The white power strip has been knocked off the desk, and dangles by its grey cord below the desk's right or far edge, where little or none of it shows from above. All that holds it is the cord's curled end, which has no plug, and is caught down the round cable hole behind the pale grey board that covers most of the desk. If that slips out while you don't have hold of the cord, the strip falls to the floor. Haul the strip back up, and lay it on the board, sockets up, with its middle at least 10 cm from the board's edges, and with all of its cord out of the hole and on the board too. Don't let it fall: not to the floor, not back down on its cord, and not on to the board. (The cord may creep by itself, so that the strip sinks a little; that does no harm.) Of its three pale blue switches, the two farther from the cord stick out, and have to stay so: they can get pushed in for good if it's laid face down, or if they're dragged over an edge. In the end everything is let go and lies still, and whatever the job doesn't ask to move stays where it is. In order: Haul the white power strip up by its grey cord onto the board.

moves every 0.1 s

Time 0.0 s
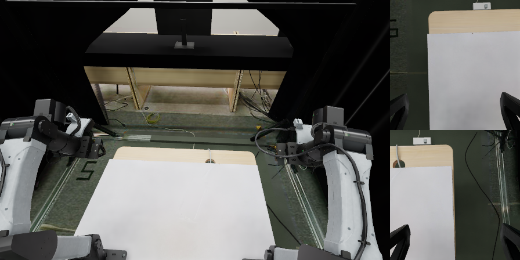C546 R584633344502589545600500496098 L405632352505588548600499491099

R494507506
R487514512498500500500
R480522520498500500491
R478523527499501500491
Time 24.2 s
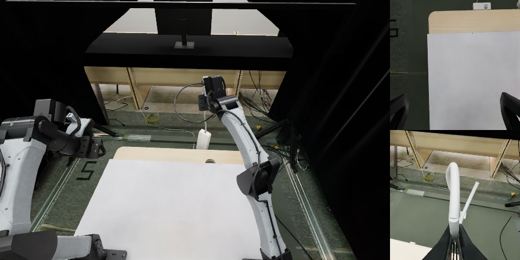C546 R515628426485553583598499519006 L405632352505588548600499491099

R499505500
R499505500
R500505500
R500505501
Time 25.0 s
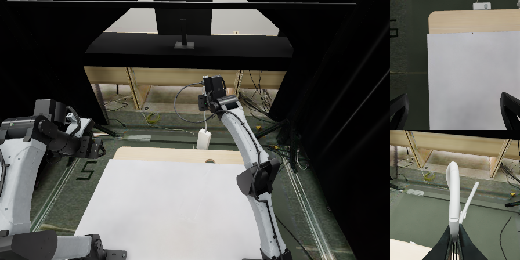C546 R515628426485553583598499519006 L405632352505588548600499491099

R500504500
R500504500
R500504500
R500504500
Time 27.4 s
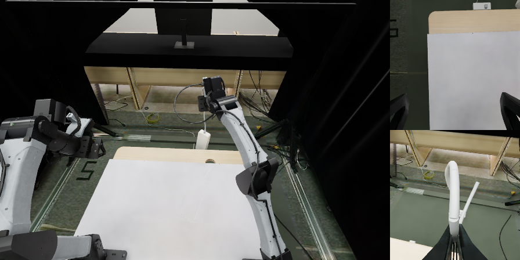C546 R515630426485555582598498519006 L405632352505588548600499491099

R500497499
R500496499
R500496499
R500496499
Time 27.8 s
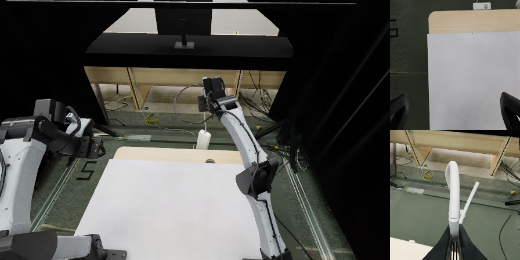C546 R515631426485555582598498519006 L405632352505588548600499491099

R500496499
R500496499
R500496499
R501496499
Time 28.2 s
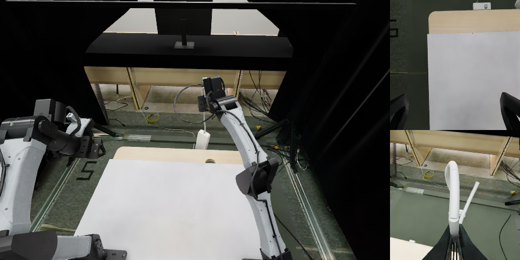C546 R515631426485555582598498519006 L405632352505588548600499491099

R501496499
R500497499
R500497499
R500497499
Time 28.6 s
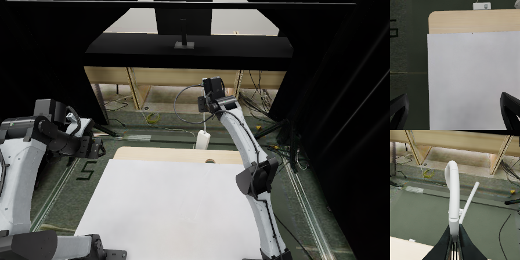C546 R515632426485556582598498519006 L405632352505588548600499491099

R501494499
R501492499
R501490499
R500489499
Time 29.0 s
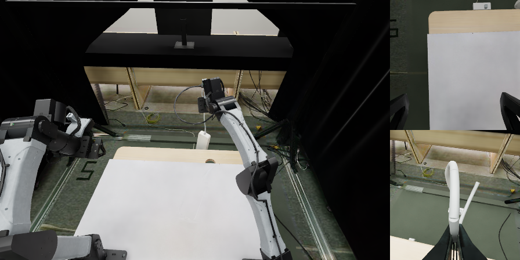C546 R515632426486556581598498519006 L405632352505588548600499491099

R500490499
R500491499
R500493499
R500494500
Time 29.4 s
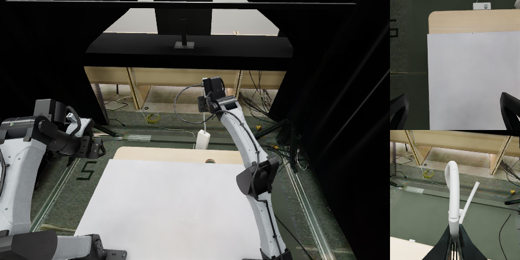C546 R515631426485555582598498519006 L405632352505588548600499491099

R500496500
hold
R500505501
R500506500
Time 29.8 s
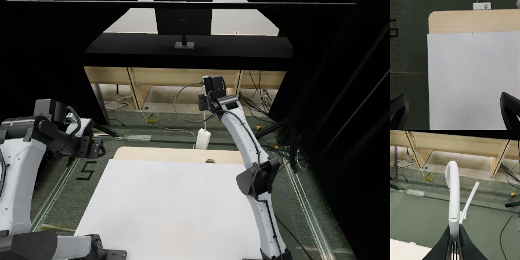C546 R515628426485553583598499519006 L405632352505588548600499491099

R500506500
R500506500
R500506501
R500506500
R501504500
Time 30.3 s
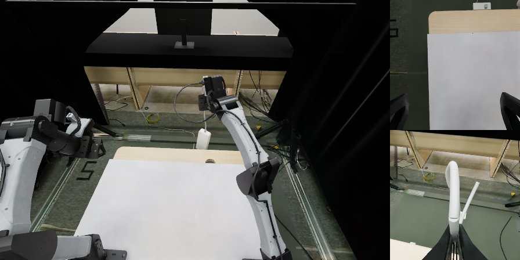C546 R515628426485553583598499519006 L405632352505588548600499491099

R502503500
R504499500500500499494
R506497500501500499494
R509494500503500499494
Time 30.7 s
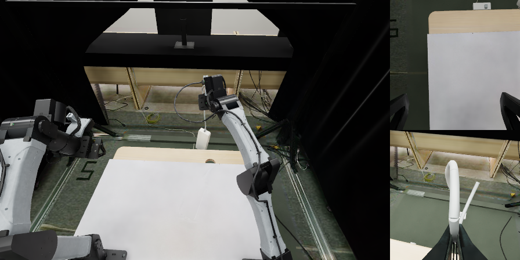C546 R515627426485553583598499519006 L405632352505588548600499491099

R514486499505501500494
R520470499509501501494
R523456500513502502494
R525451499515502502494
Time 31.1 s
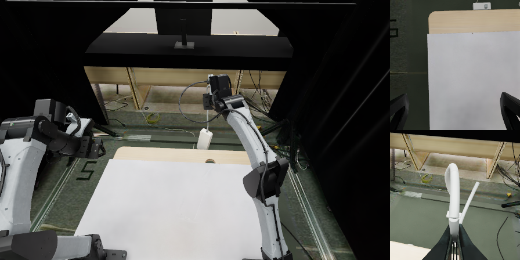C546 R521624425487550585599498516006 L405632352505588548600499491099

R527452498514502502494
R530453495514502501494
R532453494513502501494
R534454489512502500494
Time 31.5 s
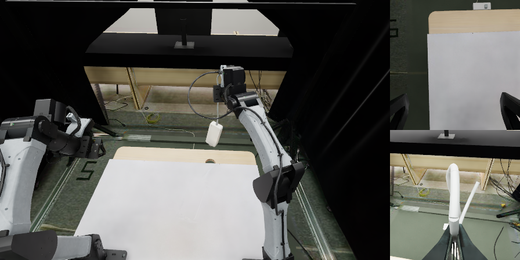C546 R532610423489540591599499512006 L405632352505588548600499491099

R534451485512502500494
R532455479511502499494
R529457476510502499494
R526462470507502499494
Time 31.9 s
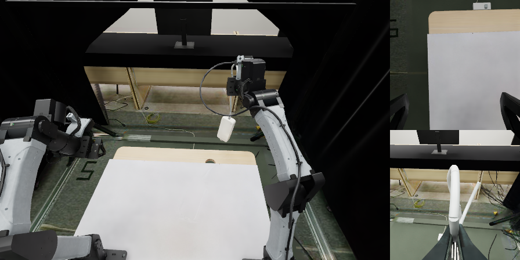C546 R543595416494530595600498507006 L405632352505588548600499491099

R525465467505502499494
R521475464502502499494
R519485463498502498494
R514497469495501498494
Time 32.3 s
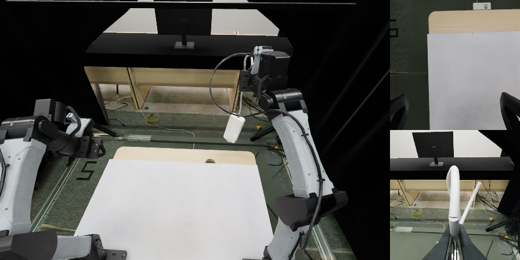C546 R551581403496523597600499504006 L405632352505588548600499491099

R511504470492501498494
R511510469490502498494
R508513473489502498494
R508512469489502498494
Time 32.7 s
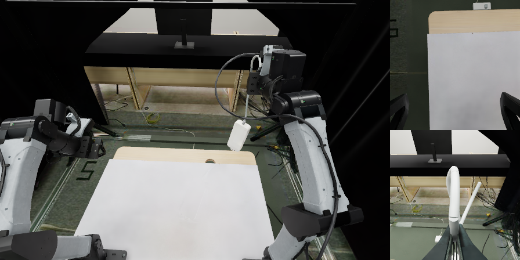C546 R553579394497526596600499503006 L405632352505588548600499491099

R508511464489502498494
R508509462490503499494
R509506458491503499494
R507506456491503500494
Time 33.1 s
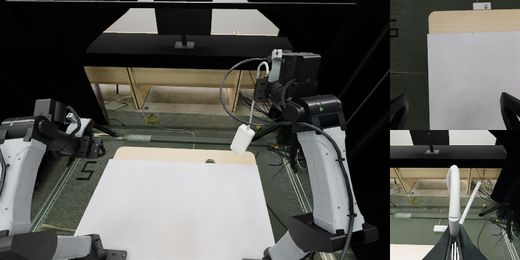C546 R556579380499534594600498502006 L405632352505588548600499491099

R504508464491503499494
R503512464489503499494
R503516464488503499494
R503521465487503499494
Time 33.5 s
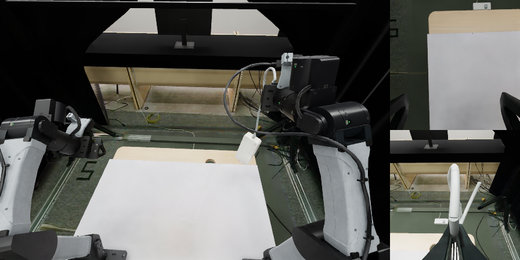C546 R557578367500539592600499501006 L405632352505588548600499491099

R504523466487503499494
R504523470488503499494
R503524475488503499494
R501523487490502498494
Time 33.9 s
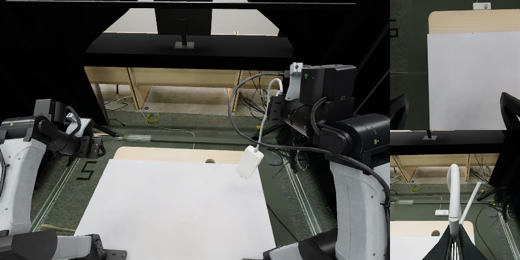C546 R558580355499544590600500500006 L405632352505588548600499491099

R501526493490502498494
R500529497490502497494
R499526500491502497494
R499523501492502497494
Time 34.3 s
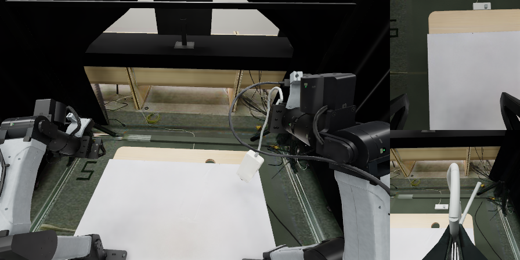C546 R558584351500548588600500500006 L405632352505588548600499491099

R500521503493502498494
R500520504494502498494
R500520506494502498494
R499519507495502498494
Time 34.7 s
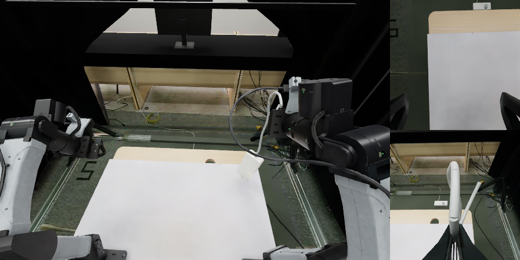C546 R558587350500551586600500500006 L405632352505588548600499491099

R499516509496502498494
R498514509497502498494
R498512510498502498494
R498512510
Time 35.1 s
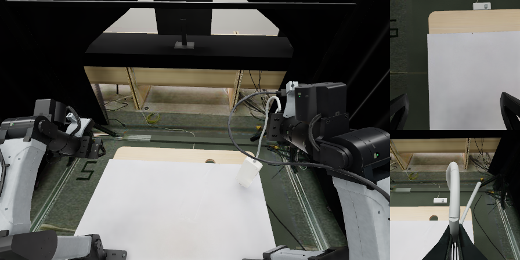C546 R558590349501553585600499500006 L405632352505588548600499491099

R499511510
R499509511
R499508511
R498507511
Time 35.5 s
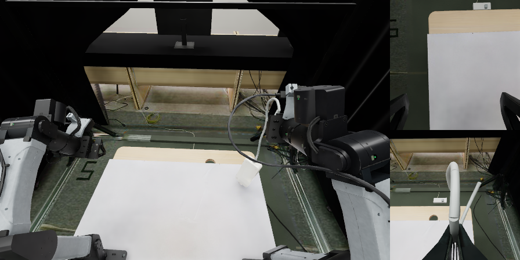C546 R558591349501553585600499500006 L405632352505588548600499491099

R499507511
R499507511
R499507510
R499507509
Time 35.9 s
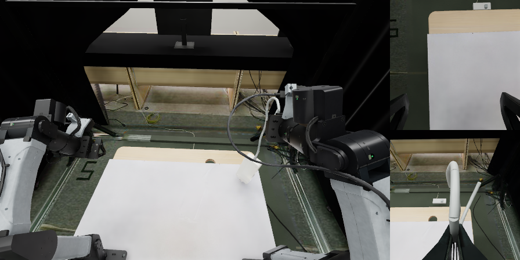C546 R559592350502552585600499499006 L405632352505588548600499491099

R498506508
R498505506
R499503504
R500502501
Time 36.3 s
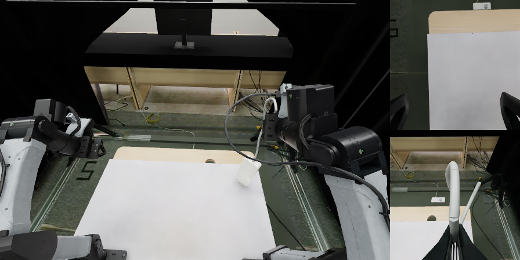C546 R558593352503554584600498498006 L405632352505588548600499491099

hold
hold
hold
hold
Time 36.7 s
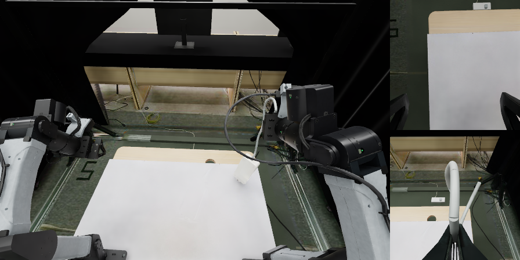C546 R558593352503554584600498498006 L405632352505588548600499491099

hold
hold
hold
hold
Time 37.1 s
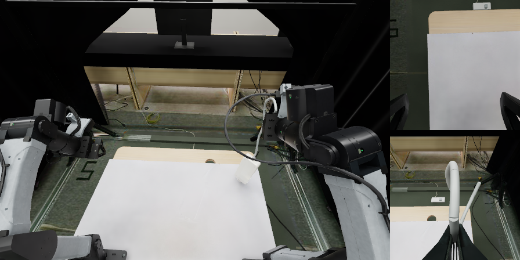C546 R558593352503554584600498498006 L405632352505588548600499491099

hold
hold
hold
hold
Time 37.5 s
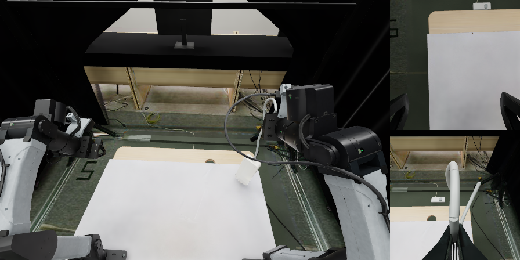C546 R558593352503554584600498498006 L405632352505588548600499491099

hold
hold
hold
hold
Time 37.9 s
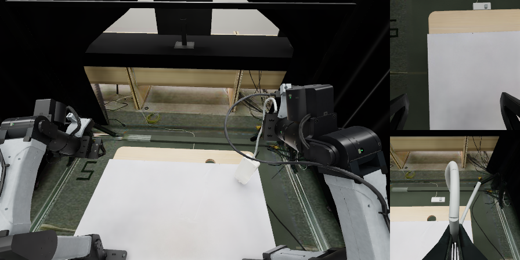C546 R558593352503554584600498498006 L405632352505588548600499491099

hold
hold
hold
hold
hold
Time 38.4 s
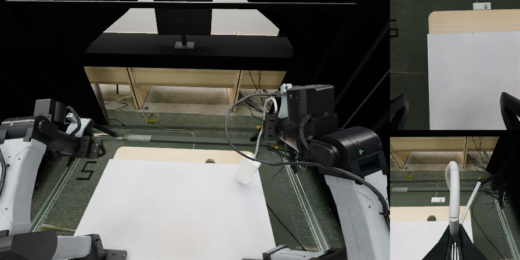C546 R558593352503554584600498498006 L405632352505588548600499491099

hold
hold
hold
hold
hold
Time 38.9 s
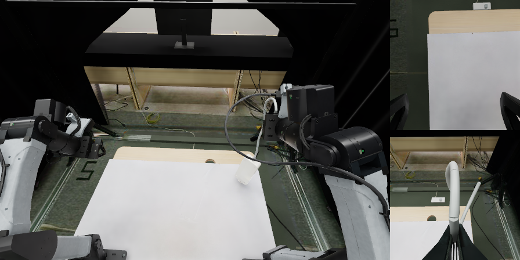C546 R558593352503554584600498498006 L405632352505588548600499491099

hold
hold
hold
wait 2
R499502500
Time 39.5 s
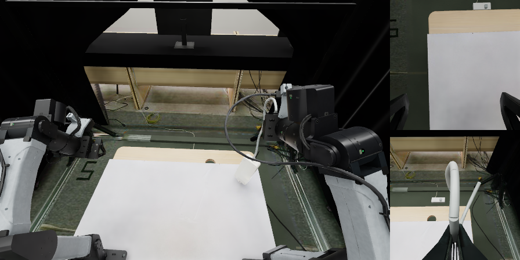C546 R558593352503554584600498498006 L405632352505588548600499491099

R497504500
R492508499
R487509498500499501494
R478509496
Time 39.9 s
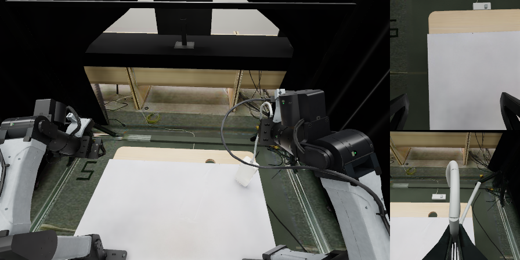C546 R555597351501556583600497500006 L405632352505588548600499491099

R473507495500500501494
R466507494
R465509494499502500494
R478511498498504499494
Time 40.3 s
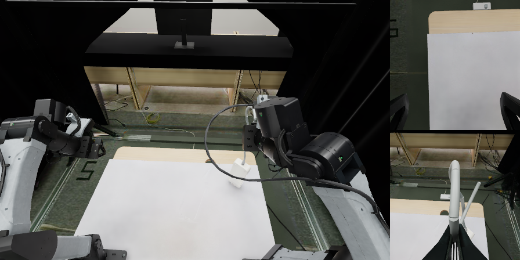C546 R541598348495554584600500507006 L405632352505588548600499491099

R479516499496505498494
R477518496496504497494
R477518494496502496494
R474521494496501495494
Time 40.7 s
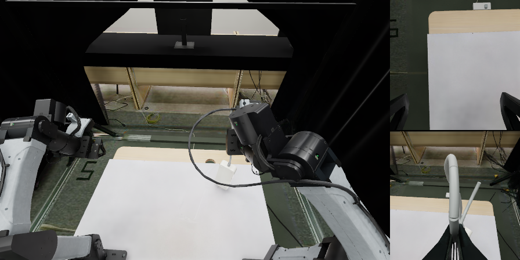C546 R532601347492555583600502508006 L405632352505588548600499491099

R474524494496502495494
R475524494496501494494
R473526495496501494494
R471527495496501494494
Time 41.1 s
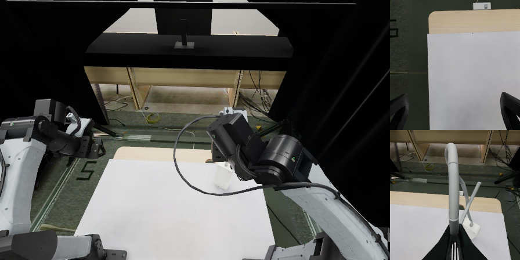C546 R523604344490556582599502510006 L405632352505588548600499491099

R474526495497500494494
R473529495497499493494
R476531496497499493494
R476530495497499493494
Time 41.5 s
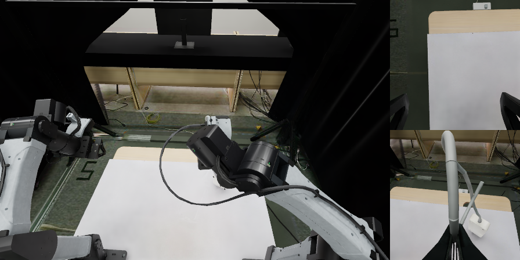C546 R513609342487556582599503514006 L405632352505588548600499491099

R483526497497500493494
R487525498497500493494
R490524498498500493494
R491525497498500492494
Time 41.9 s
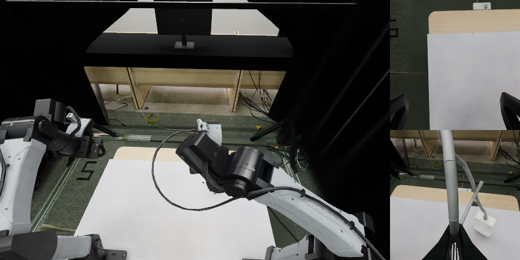C546 R507614342485556581599504516006 L405632352505588548600499491099

R492524496497499492494
R494521497497500492494
R496521497497500491494
R496522497497500491494
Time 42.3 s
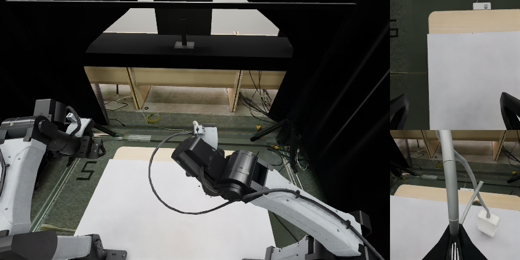C546 R504615341483555582598505517006 L405632352505588548600499491099

R495524497497499490494
R496524497497499490494
R498522498497500490494
R500519498497500490494
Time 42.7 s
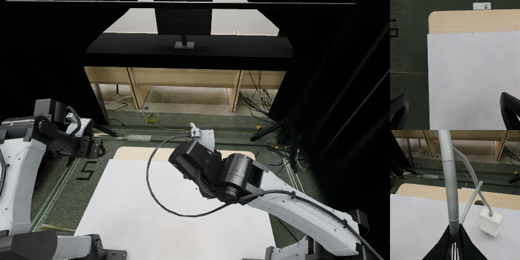C546 R502617341482555581598505518006 L405632352505588548600499491099

R502518498497500490494
R502518498497500490494
R503518498497500489494
R503518497497500489494
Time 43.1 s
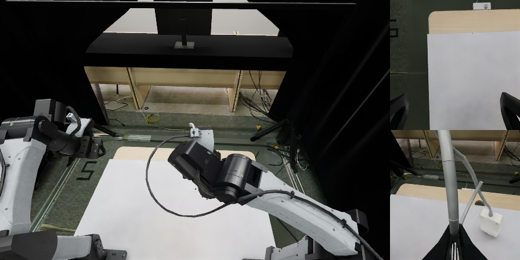C546 R502618341482555582598505518006 L405632352505588548600499491099

R504517497497500490494
R505515497497500491494
R506509498497501493494
R505504499498501496494
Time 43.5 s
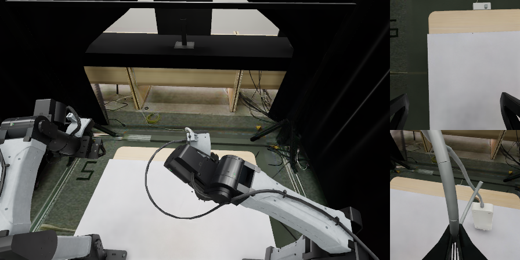C546 R502622341487559580598497518006 L405632352505588548600499491099

R503501499
R501496499
R500494500
R499494500
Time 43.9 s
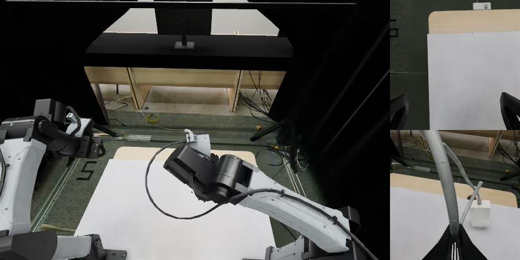C546 R503622340489560579598496517006 L405632352505588548600499491099

R499495500
R499498500
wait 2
R500498501
R502497501
R506493503
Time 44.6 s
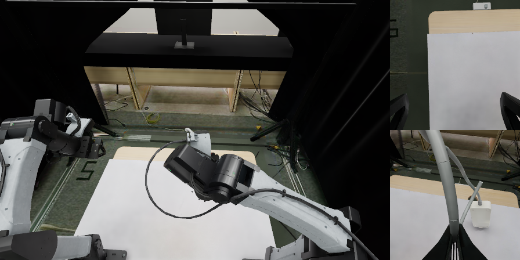C546 R503622340488559580599497517006 L405632352505588548600499491099

R511490504501501500494
R517486506502501500494
R523483507502502500494
R531476510503503500494
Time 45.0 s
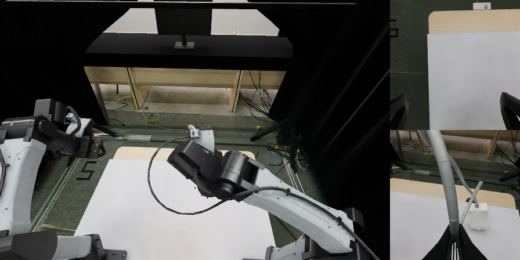C546 R506619342490558581599497515006 L405632352505588548600499491099

R537469510503503500494
R541465511503503500494
R543465510503503500494
R546466510502503500494
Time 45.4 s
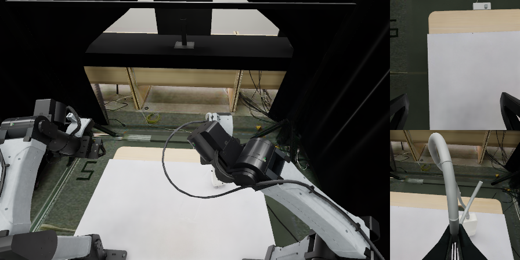C546 R519608347496555584600498507006 L405632352505588548600499491099

R548467510502502499494
R547471509502502499494
R544475507502501499494
R531481503
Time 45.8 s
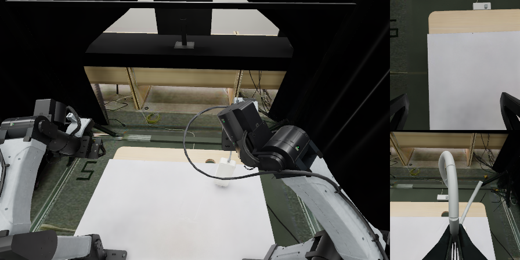C546 R533601351503554584600496499006 L405632352505588548600499491099

R531482504502498501494
R533483504503499502494
R530483504504499503494
R529484503505499503494
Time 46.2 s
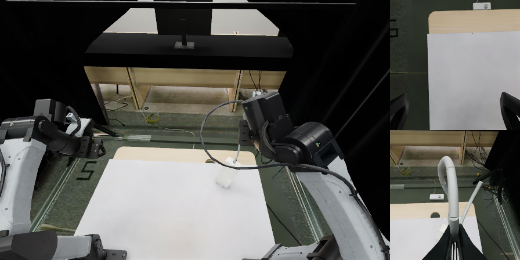C546 R547600353508556582600494494006 L405632352505588548600499491099

R528487503505498503494
R529495505505498503494
R527500507506498503494
R512496507507496504494
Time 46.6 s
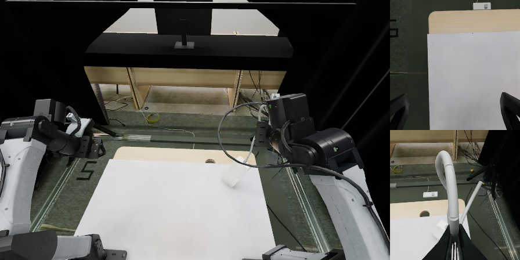C546 R559603352512559580599494489006 L405632352505588548600499491099

R505495508508494504494
R503496509508494504494
R502497509508495503494
R500497508508496503494
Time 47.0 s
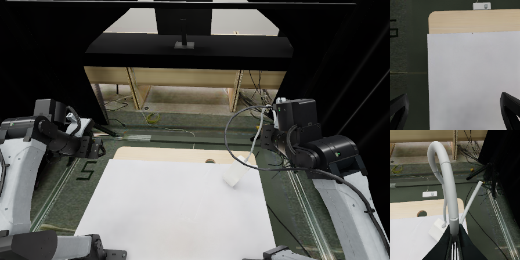C546 R563606353511558580599495490006 L405632352505588548600499491099

R497498507508495503494
R498500507507496503494
R498499506507496502494
R496498506507496502494
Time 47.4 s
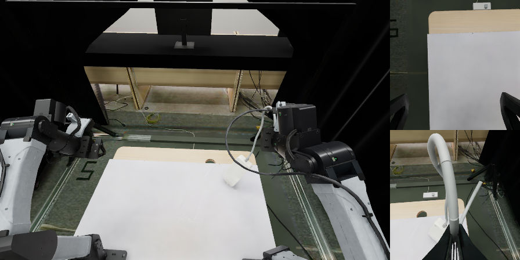C546 R563609353510558581599496490006 L405632352505588548600499491099

R495498506506496502494
R495499506506496502494
R495499505505496502494
R496499505505496502494
